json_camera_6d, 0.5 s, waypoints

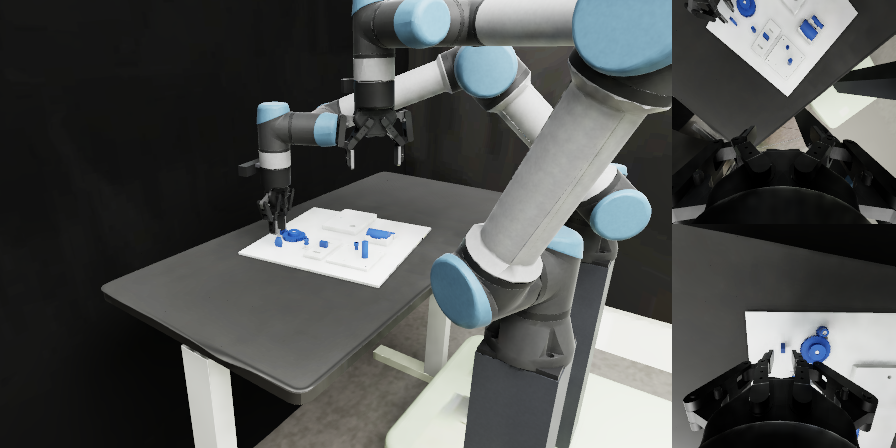R -149 2 1256, 0 93 37, 46 -32 83, 30. L 75 -117 954, 3 94 34, 98 -10 19, 85. Camera 527, 0 -93 -37
{"right": {"position": [-0.149, 0.002, 1.256], "rotation": [-0.888, -0.170, 0.426, 0.459, -0.324, 0.827], "gripper": 0.030}, "left": {"position": [0.075, -0.117, 0.954], "rotation": [-0.215, -0.323, 0.922, 0.976, -0.102, 0.191], "gripper": 0.085}}

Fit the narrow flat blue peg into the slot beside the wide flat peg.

{"right": {"position": [-0.148, 0.028, 1.267], "rotation": [-0.892, -0.160, 0.422, 0.451, -0.328, 0.830], "gripper": 0.030}, "left": {"position": [0.075, -0.117, 0.954], "rotation": [-0.215, -0.323, 0.922, 0.976, -0.102, 0.191], "gripper": 0.085}}
